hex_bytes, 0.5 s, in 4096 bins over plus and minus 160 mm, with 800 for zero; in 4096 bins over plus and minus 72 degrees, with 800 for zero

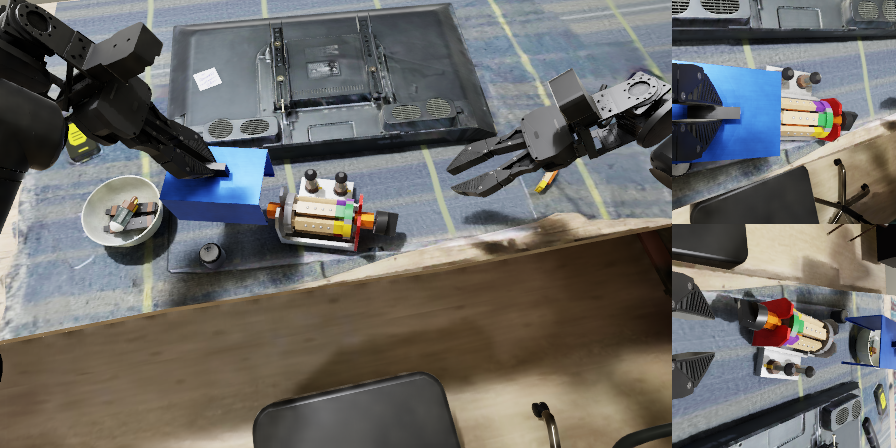R 211 548 316, -72 69 -6, -8 0 100, 31. L -205 485 302, 47 88 -3, -6 0 -100, 12. Camera 691, 0 92 39, 100 0 0

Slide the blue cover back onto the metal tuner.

800800800800800800B228797F78497D97FF832FFF
